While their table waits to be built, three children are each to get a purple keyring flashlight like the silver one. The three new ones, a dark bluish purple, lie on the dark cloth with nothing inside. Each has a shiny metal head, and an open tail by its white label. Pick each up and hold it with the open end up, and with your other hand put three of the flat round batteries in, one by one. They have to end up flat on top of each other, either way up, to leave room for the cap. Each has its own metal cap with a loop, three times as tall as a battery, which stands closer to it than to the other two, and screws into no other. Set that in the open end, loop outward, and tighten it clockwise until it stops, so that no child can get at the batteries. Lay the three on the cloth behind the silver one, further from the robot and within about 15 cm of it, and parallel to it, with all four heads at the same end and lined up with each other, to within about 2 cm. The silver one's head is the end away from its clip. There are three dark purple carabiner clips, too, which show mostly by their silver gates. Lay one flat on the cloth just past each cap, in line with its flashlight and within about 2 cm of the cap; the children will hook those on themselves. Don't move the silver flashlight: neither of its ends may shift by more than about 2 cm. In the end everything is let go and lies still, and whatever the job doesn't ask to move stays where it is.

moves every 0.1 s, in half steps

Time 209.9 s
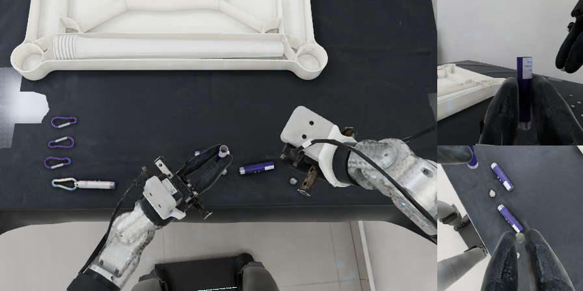C575 R530650289451582528548499588007e580605242 L507647289575476562564499423012e451650222

R481484486498492502500 L514504483505500494490
R477478488500490502500 L516504483505500492490
R477478486500490500500 L516504483505500492490
R475480486498490500500 L516504483505500490490
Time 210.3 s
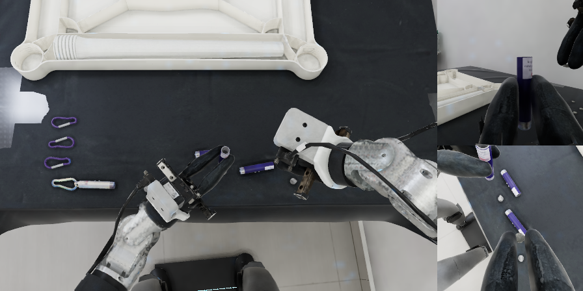C575 R526646287449582526543498590007e579604243 L507647289572471563566499425012e454651221

R475480484498490500500 L514504483505500490490
R477480484496490502500 L516504483505500492490
R479482486496490502500 L516502481505500492490
R483486490498492502500 L516504483505502494490
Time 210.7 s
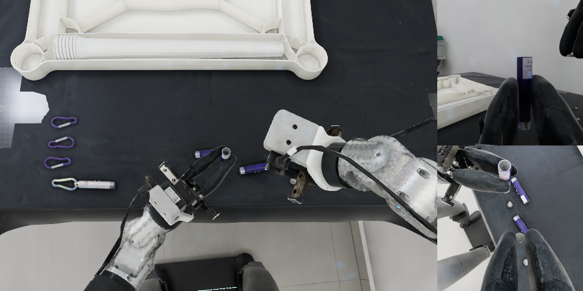C575 R523643285448582523538499592007e578604245 L508647289569466564567499426012e456652221

R483492492498494500500 L513504485
R480494496 L511506485
R478494498498496502500 L513502485
R482496498 L513502485
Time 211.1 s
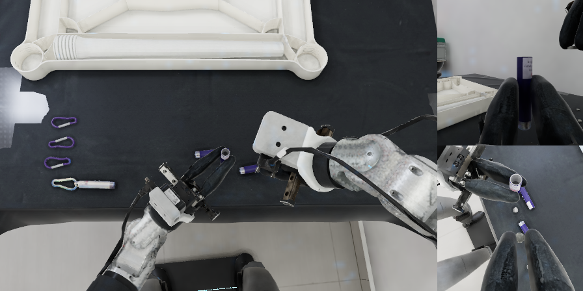C575 R519641284447582520534499594007e576604248 L508647289568464564568499427012e457652221

R484496498498498500500 L513502485
R484496498 L513502487
R486498501498498500500 L509500489
R488500501 L505500494
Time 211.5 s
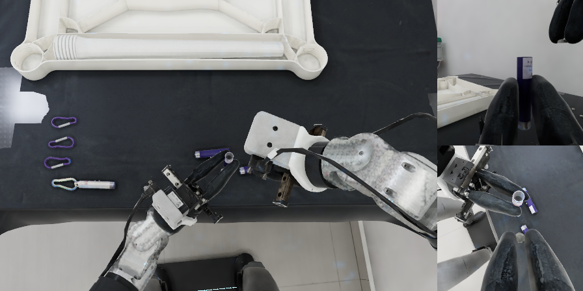C575 R517640283446582519533499595007e575604250 L509647287569464563567499425012e458652221

R488498501 L502500496
R490500501498498500500
R492500501
R492502501
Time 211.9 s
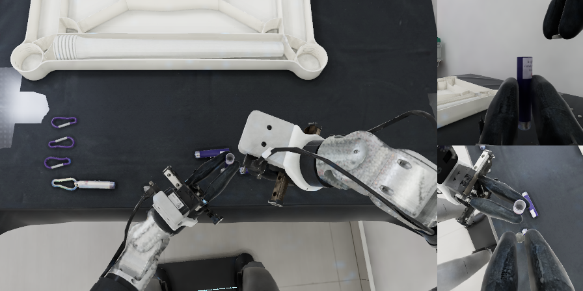C575 R515639283446582519532499595007e574605251 L509647287570464562566499425012e458652221

R492502499
R492502501
R492500501
R492500501e498490502
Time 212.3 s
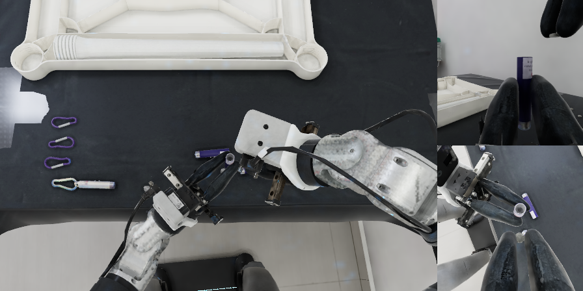C575 R514638283447582519531499595007e573605252 L509647287570464562566499425012e458652221

R492500499498498502500e498488502
R492504499
R492504499
R494502501
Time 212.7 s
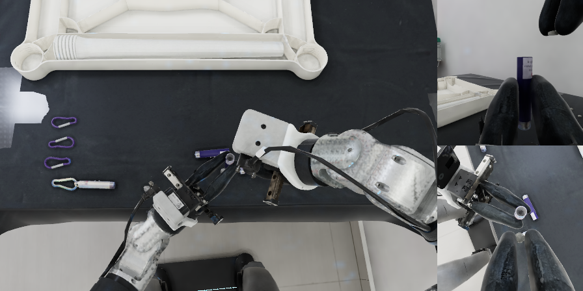C575 R513638283446582519531499595007e573603252 L509647287570464562566499425012e458652221

R492500501
R492502501
R492502501
R494502499498498500500
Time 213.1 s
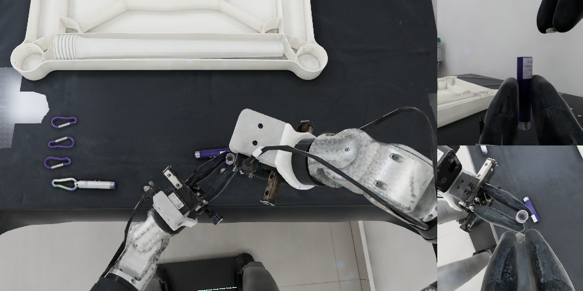C575 R512638283446582518530499595007e572603253 L509647287570464562566499425012e458652221

R494502499
R496502502
R496504502
R498504502
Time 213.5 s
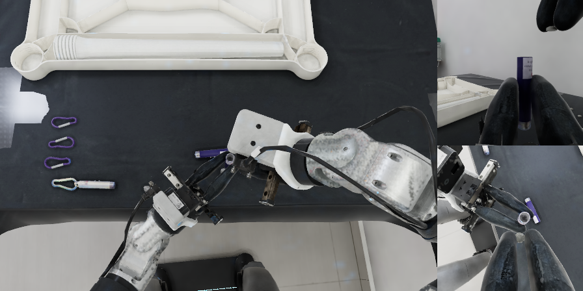C575 R512638283445582517530500596007e572603253 L509647287570464562566499425012e458652221

R498504502e500492500
hold
hold
hold
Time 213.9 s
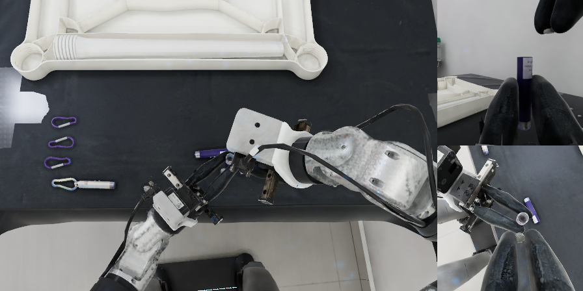C575 R512638283446582517530499595007e572602253 L509647287570464562566499425012e458652221

hold
hold
R496504502
R494506503
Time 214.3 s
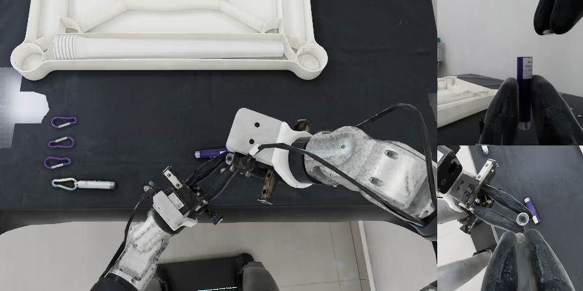C575 R512638284446582517530500595007e572602254 L509647287570464562566499425012e458652221

R491508505
R491508507
R491508507
R493506505
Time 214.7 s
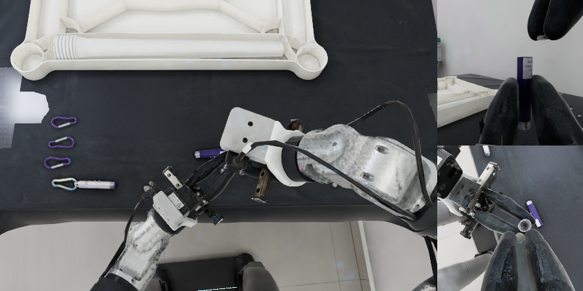C575 R510640284445582516529501596007e571603255 L509647287570464562566499425012e458652221

R495506508
R495506508
R495504506
R495504506
